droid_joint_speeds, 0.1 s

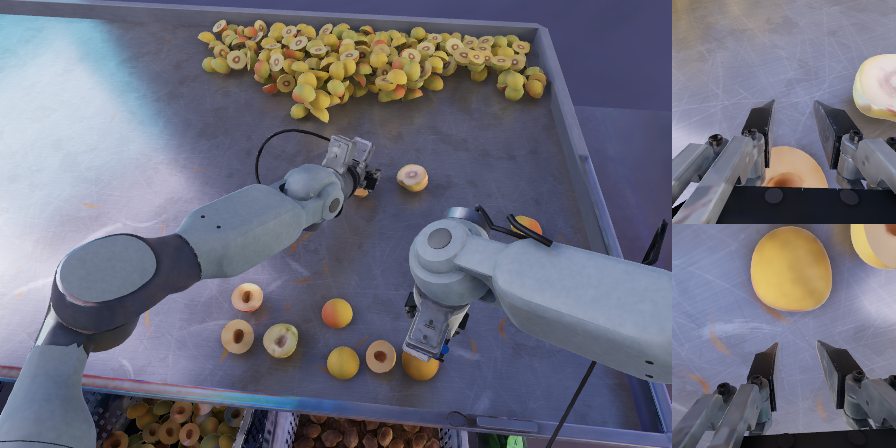R joints -120 -54 82 106 4 8 -66, 478 -169 43, 19 -8 -98, 35 94 -1, 31. L joints 156 82 -99 -44 -110 15 -12, 849 -50 35, 76 -33 -55, -40 -92 0, 30. Camera 129 -42 772, 60 6 -80, 10 -99 0

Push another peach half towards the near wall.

[0.01, 0.04, -0.05, -0.52, -0.01, 0.18, -0.09, 0.70, 0.10, 0.20, 0.03, 0.44, 0.04, 0.04, 0.22, 0.71]
